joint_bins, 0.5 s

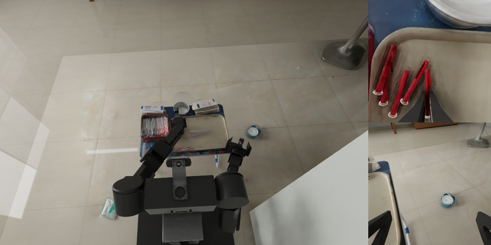R joints 10 4 -16 -110 -5 -11 28, 388 -371 86, 88 -38 -30, -40 -92 0, 99. L joints 42 7 -43 54 22 44 -70, 564 13 12, 36 4 -93, 11 -99 0, 5. Camera -197 -27 1294, 52 0 -85, -4 -100 -2

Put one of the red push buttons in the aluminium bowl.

128 128 128 128 128 128 128 253 140 118 108 151 134 147 100 0
